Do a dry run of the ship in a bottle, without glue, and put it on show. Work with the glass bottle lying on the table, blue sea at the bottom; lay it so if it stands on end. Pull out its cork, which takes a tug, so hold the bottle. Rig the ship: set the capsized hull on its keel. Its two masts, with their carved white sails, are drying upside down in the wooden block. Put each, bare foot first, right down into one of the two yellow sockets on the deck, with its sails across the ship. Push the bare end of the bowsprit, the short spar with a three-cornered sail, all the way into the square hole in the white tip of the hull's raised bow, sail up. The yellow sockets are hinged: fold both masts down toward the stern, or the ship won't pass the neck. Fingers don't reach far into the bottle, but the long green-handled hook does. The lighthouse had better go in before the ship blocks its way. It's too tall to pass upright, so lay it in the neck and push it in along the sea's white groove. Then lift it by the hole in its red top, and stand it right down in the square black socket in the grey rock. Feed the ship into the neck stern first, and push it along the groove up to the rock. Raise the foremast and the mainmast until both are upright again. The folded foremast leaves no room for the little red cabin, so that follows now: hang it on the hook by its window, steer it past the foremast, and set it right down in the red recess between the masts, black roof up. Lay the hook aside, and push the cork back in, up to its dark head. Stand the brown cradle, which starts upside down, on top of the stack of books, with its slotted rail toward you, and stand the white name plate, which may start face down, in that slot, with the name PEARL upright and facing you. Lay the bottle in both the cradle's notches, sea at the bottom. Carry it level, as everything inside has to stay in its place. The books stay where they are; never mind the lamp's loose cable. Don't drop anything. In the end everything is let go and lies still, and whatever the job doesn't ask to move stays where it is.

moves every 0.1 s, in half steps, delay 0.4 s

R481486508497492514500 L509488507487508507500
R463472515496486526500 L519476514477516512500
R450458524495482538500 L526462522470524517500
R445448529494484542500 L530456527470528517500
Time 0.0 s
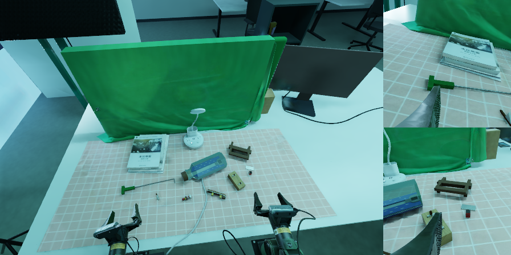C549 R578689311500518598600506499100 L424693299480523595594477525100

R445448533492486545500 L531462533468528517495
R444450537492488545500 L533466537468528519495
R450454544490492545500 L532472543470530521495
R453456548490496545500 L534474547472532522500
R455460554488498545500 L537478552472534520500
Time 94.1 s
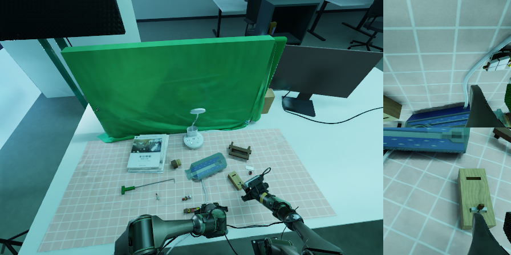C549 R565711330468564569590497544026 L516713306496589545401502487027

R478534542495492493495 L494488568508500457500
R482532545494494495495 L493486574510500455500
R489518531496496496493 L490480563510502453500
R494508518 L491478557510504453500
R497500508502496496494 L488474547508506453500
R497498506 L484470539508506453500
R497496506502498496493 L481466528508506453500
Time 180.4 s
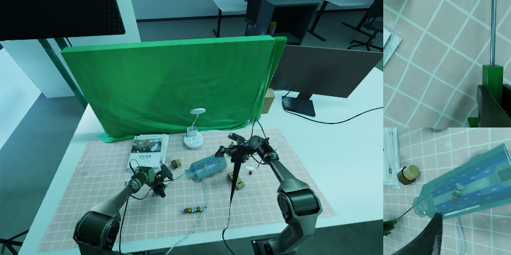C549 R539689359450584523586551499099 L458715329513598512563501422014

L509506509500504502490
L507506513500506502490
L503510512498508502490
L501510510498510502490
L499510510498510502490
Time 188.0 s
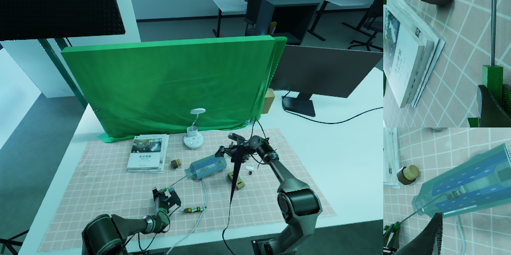C549 R539689359450584523586551499099 L457720327482562576543575449014

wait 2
L498496502504502504490
L498492502505502509490
L496490504507502511490
L496488504507502513490
L496488504507502513490
L496490504507502515490
L496492502505502514490
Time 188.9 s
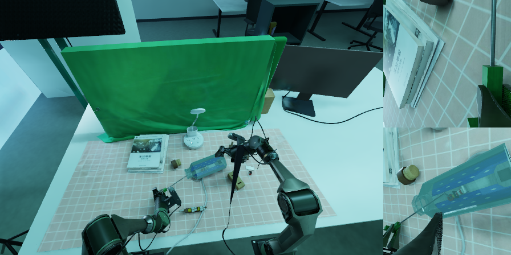C549 R539689359450584523586551499099 L457719327482562576542575449014

L498496500503504514490
L498502498495504508490
L500506498488504503490
L500508498484502499490
L502506498482502494490
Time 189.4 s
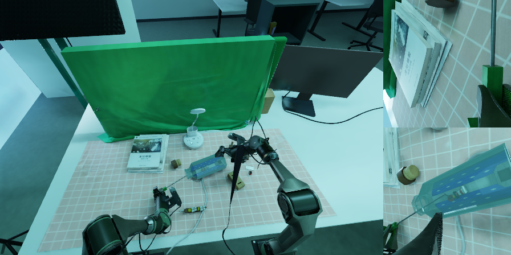C549 R539689359450584523586551499099 L457717327480558579536579451014

L500506498481502492490
L498506498481502492490
L500506498481502492490
L500506498481502492490
L500506498481502492490
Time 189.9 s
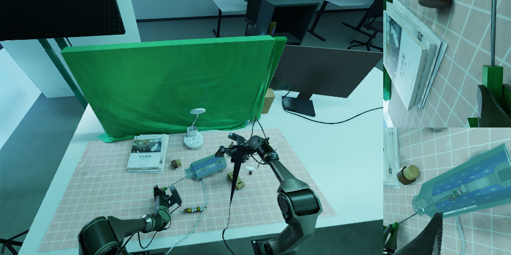C549 R539689359450584523586551499099 L457717327482564574537575445014

L502504498481504492490
L502504496481504492490
L502504496483504492490
L502506498483504490490
L502506498483504490490
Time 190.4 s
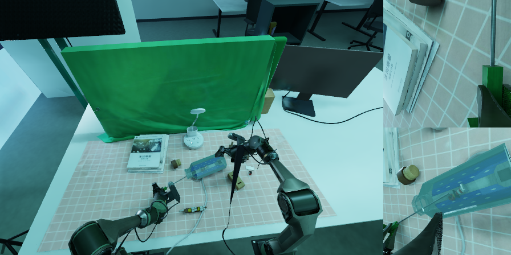C549 R539689359450584523586551499099 L457717328486574566542565436014

L502504498481504490490
L502504498481504490490
L502506498481504490490
L502506498483504490490
L502504502485500491490
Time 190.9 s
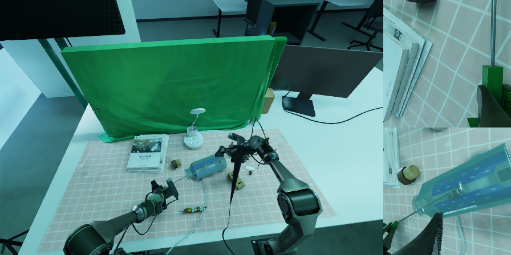C549 R539689359450584523586551499099 L456717328491582557545554429014

L499502506487496489490
L499502506491496491490
L500506502492498497490
L500510498
L500510498
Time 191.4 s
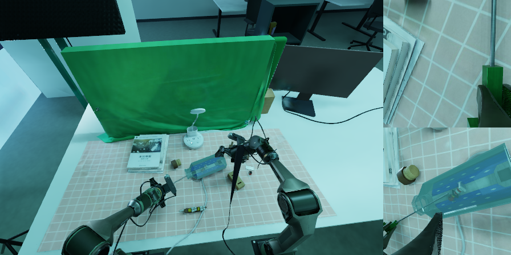C549 R539689359450584523586551499099 L456717328497588547548542423014

L500510498
L500508498
L500506498
L500504498
hold
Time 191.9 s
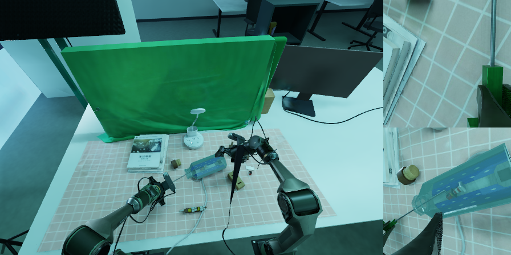C549 R539689359450584523586551499099 L456717329498590544551539423014

hold
hold
hold
hold
L502502498492506495490
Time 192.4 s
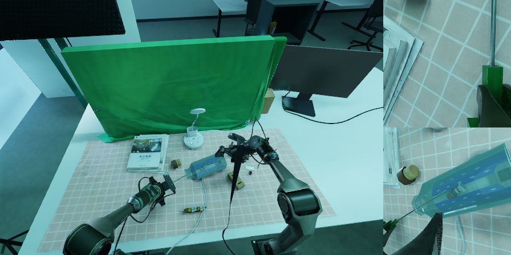C549 R539689359450584523586551499099 L456717329498590543550538423014

L504504498483512490490
L504504502479512488490
L502502504479508486490
L499500506481504484490
L497498506481504484490
L499498508481506484490
L501498510481508486490
L501498512481508486490
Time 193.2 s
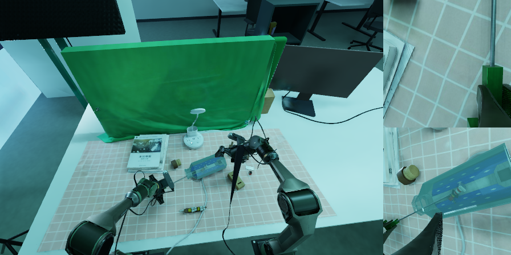C549 R539689359450584523586551499099 L456718329506594533549526417014

L501498512481508484490
L502498518485506485490
L506498523490506483490
L508502525497506484490
L512506527503504484490
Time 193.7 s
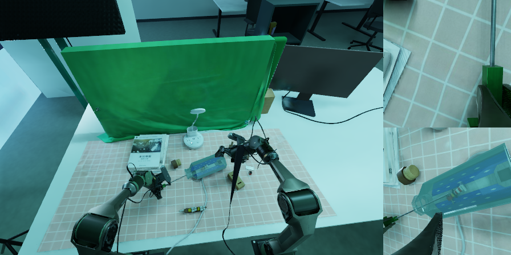C549 R539689359450584523586551499099 L455718332517597520548510413014

L516508522505502486490
L518510518507500487490
L521508516507498489490
L525508512507498491490
L526506506503496494490
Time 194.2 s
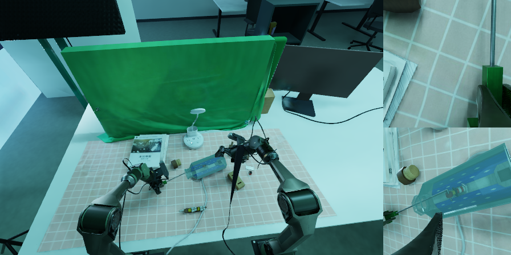C549 R539689359450584523586551499099 L456719337527595514546500411014

L526504506503496494490
L526502506
L525500508500498498490
L527496511
L527492515
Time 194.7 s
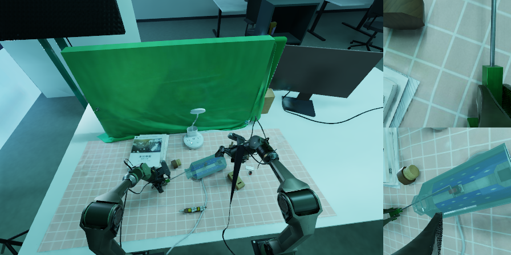C549 R539689359450584523586551499099 L460720339533593517546500411014

L525492516500500502490
L525492514
L525492512
L521494508498502502490
L518494506
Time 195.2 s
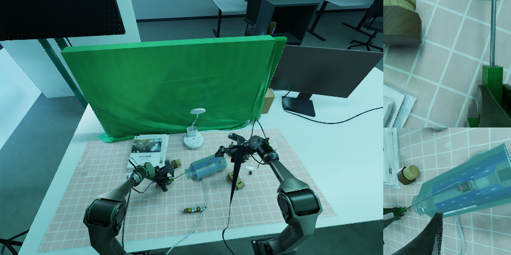C549 R539689359450584523586551499099 L465720341534592517547499412014

L516494505500504502490
L516494505
L517494508
L515494507
L510496503
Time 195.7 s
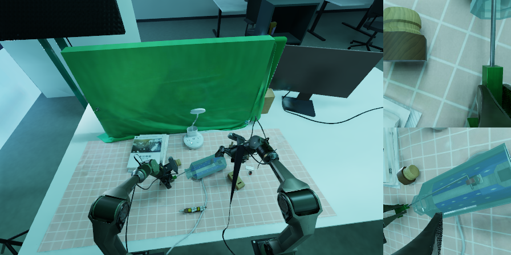C549 R539689359450584523586551499099 L469719344533593517546500411014

L506496501
L504496498
L502496498
L502496498
L502496498
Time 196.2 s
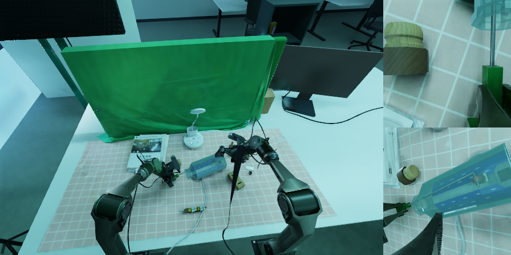C549 R539689359450584523586551499099 L472719346533593517545500411014

L502496498
hold
hold
hold
hold
L508496505500502500490
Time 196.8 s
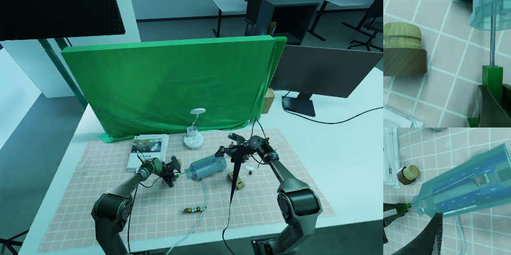C549 R539689359450584523586551499099 L472719345533593516545500411014

L515496507500504500490
L521498510
L523502510
L521504510498502502490
L517504510
L513504507
L513504507
L513504507500502500490
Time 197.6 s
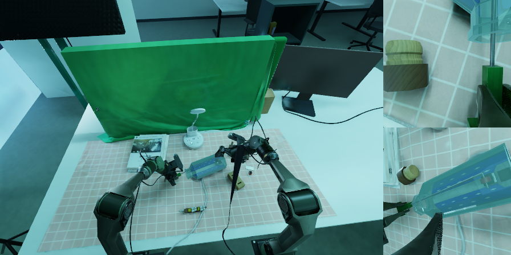C549 R539689359450584523586551499099 L476717347533593516543500410014

L515504507
L511504507
L508504505
L504504502
L502504502
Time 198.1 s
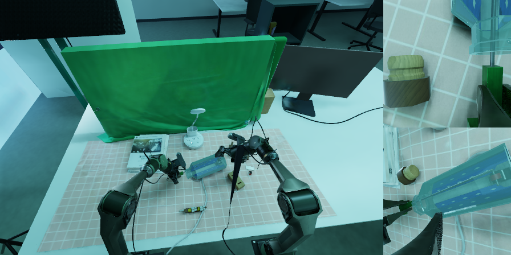C549 R539689359450584523586551499099 L479717349533593516542500409014

L502506500
L500506500
L500504500
hold
hold
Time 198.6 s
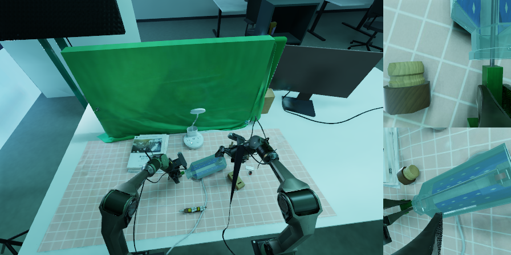C549 R539689359450584523586551499099 L480717350533593515542500409014

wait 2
L502500502500500502490
L506500503
L504500502
hold
L496500498495500506490
L494500495495498510490
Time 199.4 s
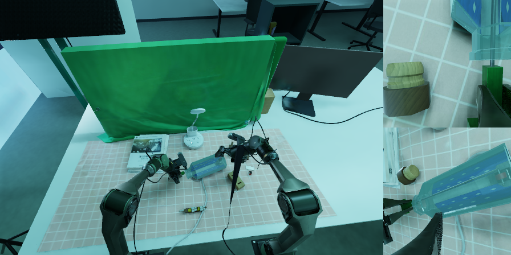C549 R539689359450584523586551499099 L480718350533593515542500409014

L496500496495500510490
L498500498497500508490
hold
hold
hold
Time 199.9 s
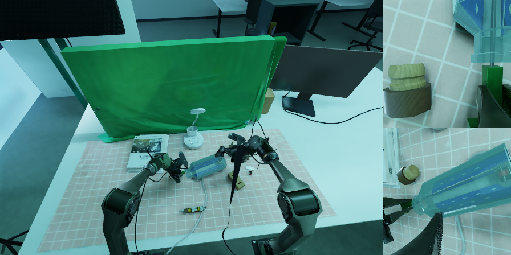C549 R539689359450584523586551499099 L480717350530594514542500409014

hold
hold
hold
hold
hold
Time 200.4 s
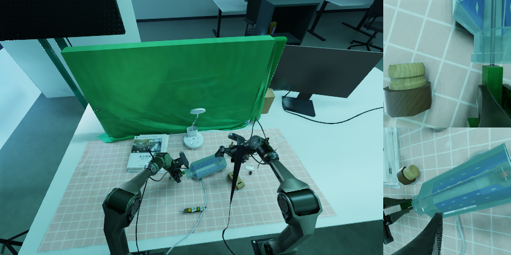C549 R539689359450584523586551499099 L480717350528595514542501409014

L498500500
L494500499500498502490
L496500500
L498500500500496502490
hold
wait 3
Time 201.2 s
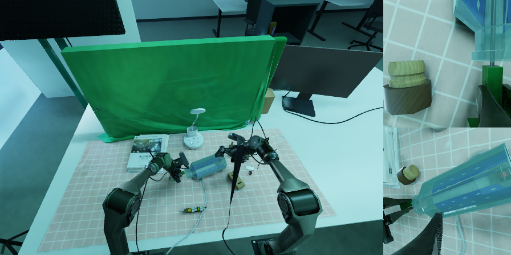C549 R539689359450584523586551499099 L480718350527595514543501410014

L496500502500496498490
L496500502500492498490
L496500500500490498490
L498500498500488498490
L498502498500488498490
L498502498502490498490
L498502496502492500490
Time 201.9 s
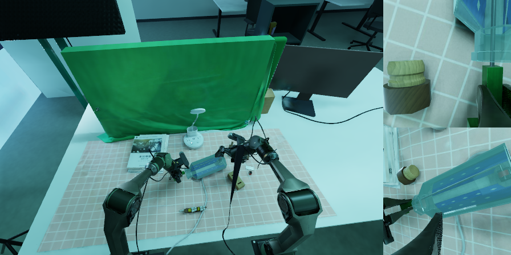C549 R539689359450584523586551499099 L480717350526595514544501410014

L501502494
L500502496
hold
hold
hold
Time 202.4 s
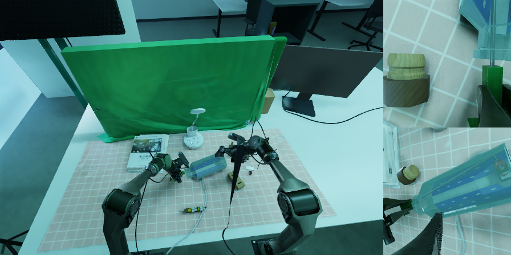C549 R539689359450584523586551499099 L480718349526595515551500414014

hold
hold
hold
hold
hold
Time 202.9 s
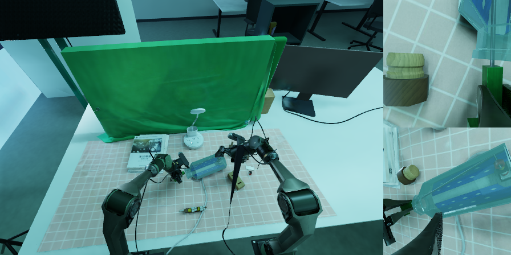C549 R539689359450584523586551499099 L480718349526595516551500414014

hold
L498500500498502500490
L496500500498506500490
L496498502498510500490
L498498502498512500490
L500498502498512500490
L502498504498510498490
L504500504498508498490
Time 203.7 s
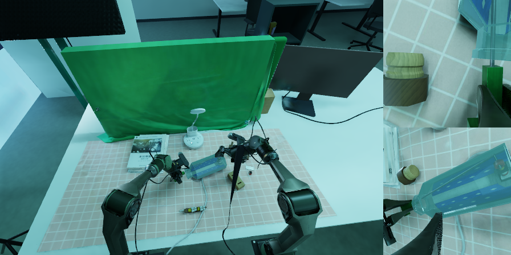C549 R539689359450584523586551499099 L480718349526595516551501414014

L504500502498506498490
L506500503
L506500503
L506500503
hold
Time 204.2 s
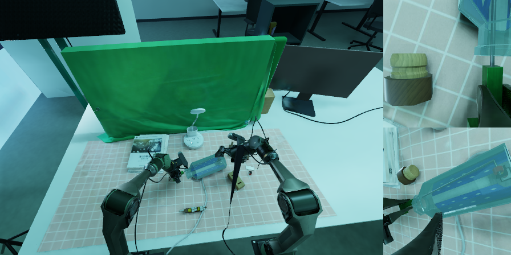C549 R539689359450584523586551499099 L479717350526595516547502412014

hold
hold
hold
hold
hold
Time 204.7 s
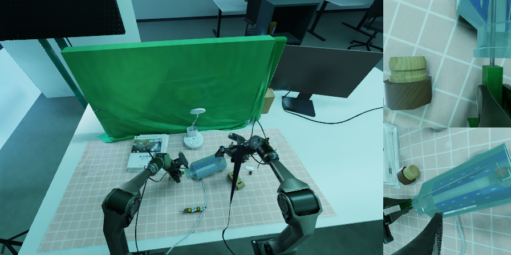C549 R539689359450584523586551499099 L479718350527595514545501411014

hold
hold
L502500500500498500490
L506500501502496502490
L506500501502492500490
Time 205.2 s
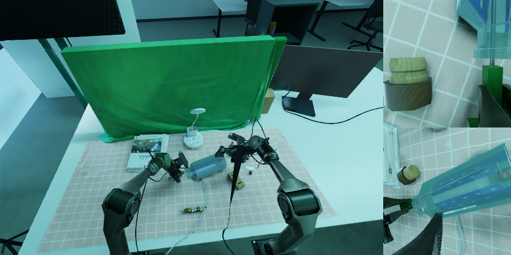C549 R539689359450584523586551499099 L479718350527595514545500411014

L504500498500492500490
L502500496502492500490
L502502496502494500490
L502502496
hold
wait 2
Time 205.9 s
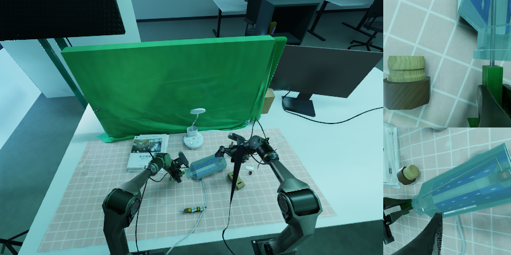C549 R539689359450584523586551499099 L480718350527595514549499413014

hold
L500496500
hold
hold
hold
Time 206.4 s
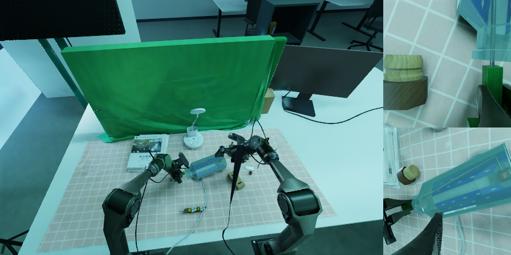C549 R539689359450584523586551499099 L480718349527595515550499413014

hold
L490500497
L478502494500500502490
L469502489
L465502489
L457502484500502504490
L452502480
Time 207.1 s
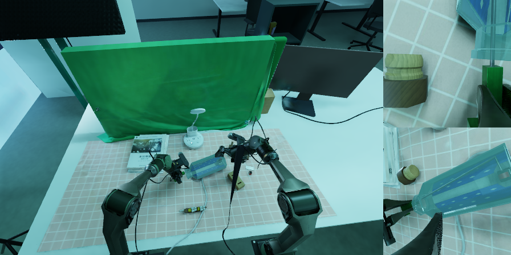C549 R539689359450584523586551499099 L480718349526595515550500413014

L442502475498506504490
L434502474497512506490
L428500475497514506490
L426500471495514508490
L427502469493512507490
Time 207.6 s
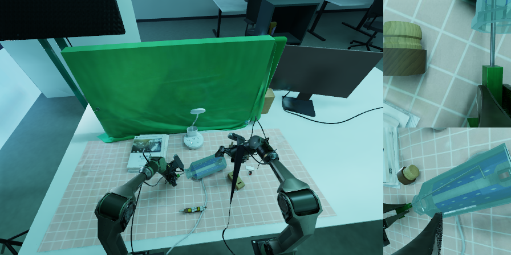C549 R539689359450584523586551499099 L472718345524596515550501413014

L427502467493512505490
L428502469493510505490
L433502468494510503490
L437502468494506503490
L441504466494504501490
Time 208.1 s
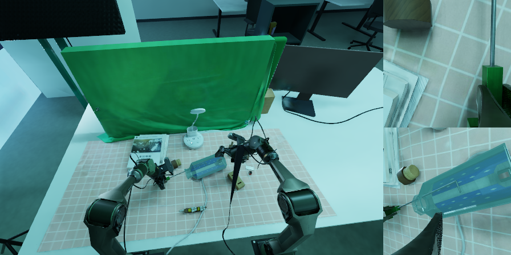C549 R539689359450584523586551499099 L458717341522597514544503410014

L443504467494504501490
L445504467494504499490
L451502469494502499490
L457502470494502497490
L460502472494502497490
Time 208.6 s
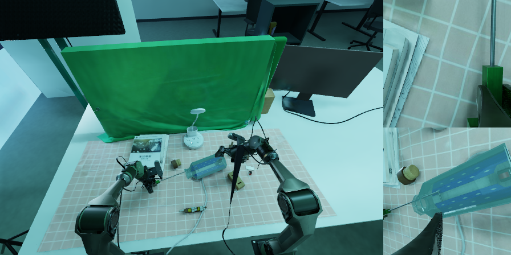C549 R539689359450584523586551499099 L445717337519597512541503409014

L463504470494502497490
L463504470494502497490
L463502470494502495490
L462502472494502495490
L464502473494500495490
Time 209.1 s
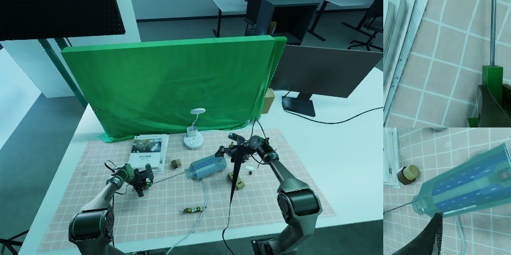C549 R539689359450584523586551499099 L435717333518598512541504409014

L466502475494500497490
L468502479496500500490
L471520483498500498490
L473536485500502498490
L475550486498502496490
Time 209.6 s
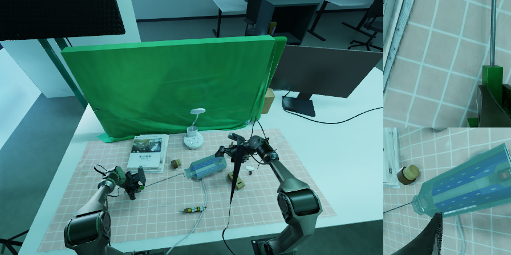C549 R539689359450584523586551499099 L426717329518598512541504409014

L479558488
L489552485495498493490
L499542486493496493490
L503526488495498493490
L503516492494498495490
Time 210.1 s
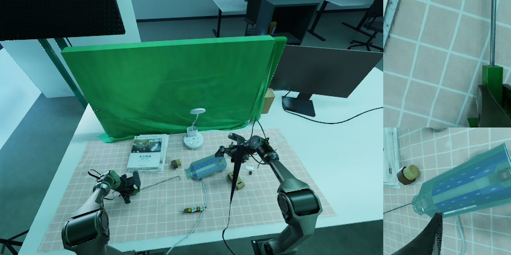C549 R539689359450584523586551499099 L420721327517598513540505409014

L503512492496498496514
L503512494494498495500
L503512492494500495496
L503510492494500495487
L503508494496500496493
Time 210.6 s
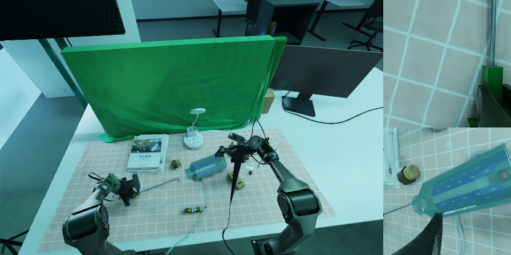C549 R539689359450584523586551499099 L419726325518598512541504409014

L502506496
L502506496
L502504496
L502504496498500500506
L502504496498500500506
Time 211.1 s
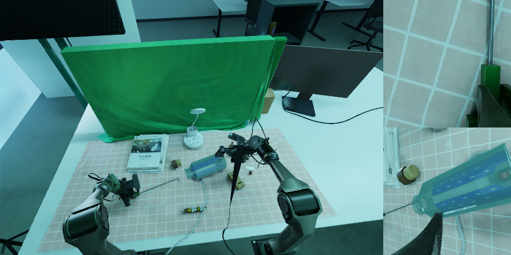C549 R539689359450584523586551499099 L419727325519597512542503409014

hold
hold
hold
hold
L500496500500500500515
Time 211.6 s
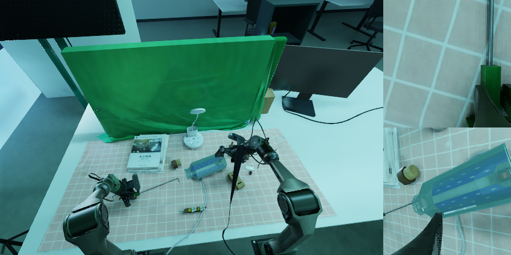C549 R539689359450584523586551499099 L419728325520597511542501409019

L500496500500500500515
L500496500500500500508
hold
hold
hold
L497474494498500500500
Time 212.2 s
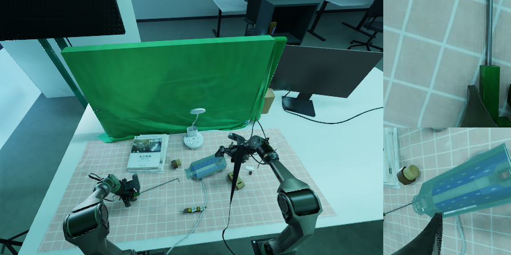C549 R539689359450584523586551499099 L419728324520597510542501409033

L493452485494500499500
L487436493498500500500
L478432504504498502500
L481454508506498503500
L489476509
L493492505
L495496506
